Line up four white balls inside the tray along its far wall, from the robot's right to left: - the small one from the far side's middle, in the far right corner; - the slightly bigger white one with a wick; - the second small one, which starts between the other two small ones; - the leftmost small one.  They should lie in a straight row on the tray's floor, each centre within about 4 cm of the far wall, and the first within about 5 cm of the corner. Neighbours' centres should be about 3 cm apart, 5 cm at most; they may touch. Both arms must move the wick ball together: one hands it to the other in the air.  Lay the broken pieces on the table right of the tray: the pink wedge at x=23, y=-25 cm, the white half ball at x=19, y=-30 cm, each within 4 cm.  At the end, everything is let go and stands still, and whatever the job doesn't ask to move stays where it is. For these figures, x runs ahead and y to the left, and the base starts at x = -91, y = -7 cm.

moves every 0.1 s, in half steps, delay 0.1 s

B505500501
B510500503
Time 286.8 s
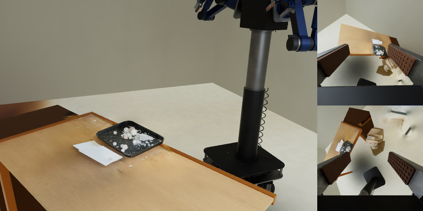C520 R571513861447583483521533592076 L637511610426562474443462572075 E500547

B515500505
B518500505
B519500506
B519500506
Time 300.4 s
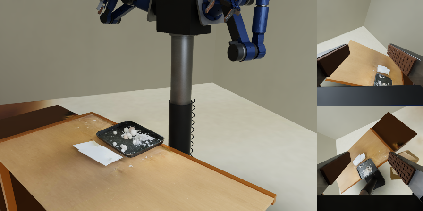C520 R396513736458583464485532593076 L550510528441562448420462546075 E500547

hold
R497494500
R493488499501502498500
R490482496503504497500
R486476495504504495500
R481472491505504494500
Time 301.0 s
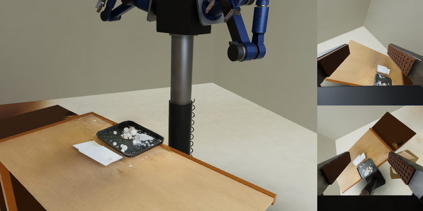C520 R394509735459584466487532594076 L550510528441562448420462546075 E500547

R479468484507504495500
R474464478507504495500
R468462467507504495500
R463464451508504497500
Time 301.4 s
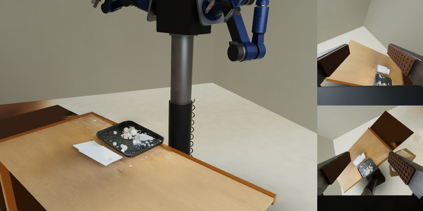C520 R389502730461587469491529595076 L550510528441562448420462546075 E500547

R458468436511502496500
R453478424511502496500
R449490407511502496500
R446508392511500496500
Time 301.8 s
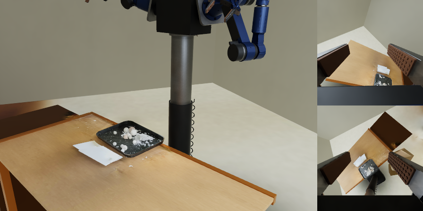C520 R379495714463590475494524597076 L550510528441562448420462546075 E500547

R442530378513496498500
R443554368514494496500
R449580362514494496500
R454612358512492495500
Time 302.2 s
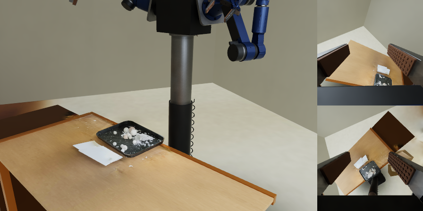C520 R366502687466592481491517598076 L550510528441562448420462546075 E500547

R464642359514490493500
R479672367514490493500
R495696378511488491500
R512716393511486488500
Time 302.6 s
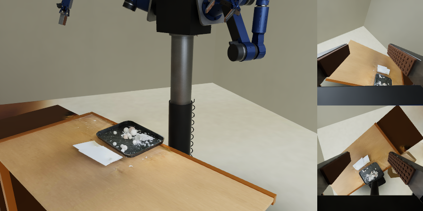C520 R359534656471595485485510598076 L551510528441561448420462546075 E500547

R534734410512486486500
R556744430510486485500
R575744449506486484500
R592738469506486484500
